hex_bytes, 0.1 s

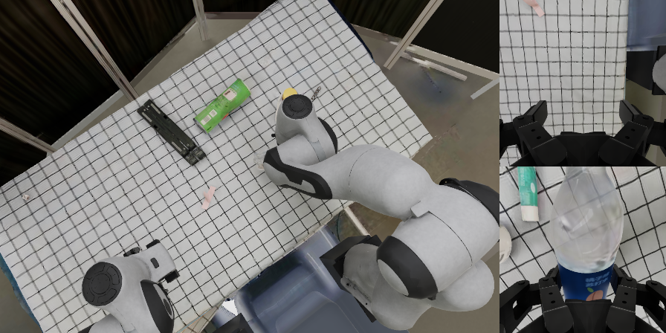R 109 1198 280, 1 99 -11, 14 -11 -98, 53. L -235 1007 -68, 3 100 -3, 55 -4 -83, 85. Camera 1299, 0 98 20, 100 0 0

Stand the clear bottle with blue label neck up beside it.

7AE78F77186593D797D62800800800800800800003
